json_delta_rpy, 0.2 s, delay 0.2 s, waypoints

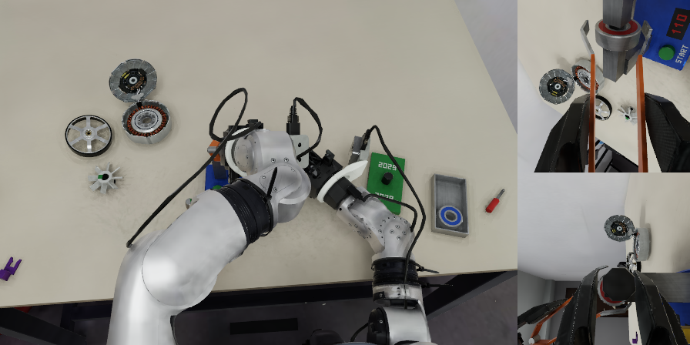R 417 -114 104, 88 47 0, -1 0 -100, 28. L 400 -12 163, 59 16 -79, -80 19 -56, 37. Camera 60 31 687, 48 -12 -87, -25 -97 0

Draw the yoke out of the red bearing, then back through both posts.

{"right": {"rotation": {"roll": 0.0, "pitch": -0.3, "yaw": 0.3}, "grip": 0.18}, "left": {"position": {"x": 0.0, "y": 0.0, "z": -2.0}, "rotation": {"roll": 0.2, "pitch": 0.2, "yaw": -0.2}, "grip": 0.42}}
